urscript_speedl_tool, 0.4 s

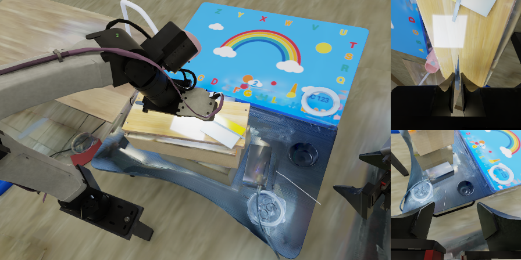R 214 605 219, -67 30 68, 71 0 70, 86. L -174 537 391, 11 96 24, -33 26 -91, 12. Camera 761, -16 85 50, 98 19 0

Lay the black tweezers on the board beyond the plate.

speedl(in_tool([0.000, 0.000, 0.000, 0.00, 0.00, 0.00]), a=5) # right
rq_move(0) # right
speedl(in_tool([0.126, -0.031, 0.004, 0.00, -0.12, -0.47]), a=5) # left
rq_move(255) # left
